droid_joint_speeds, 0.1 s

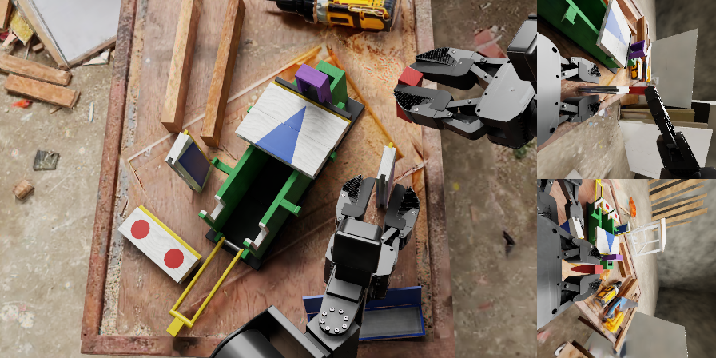R joints -13 -77 46 -114 -59 -2 1, 469 -218 163, 70 57 -42, 63 -77 0, 22. L joints -8 16 -60 -102 22 22 28, 381 -151 55, 74 -52 -42, -57 -82 1, 28. Camera 141 -52 849, 36 5 -93, -29 -94 -17

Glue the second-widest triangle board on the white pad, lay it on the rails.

[0.00, 0.00, 0.00, 0.00, 0.00, 0.00, 0.00, 0.93, -0.01, 0.00, -0.01, 0.00, 0.00, 0.00, -0.01, 0.68]
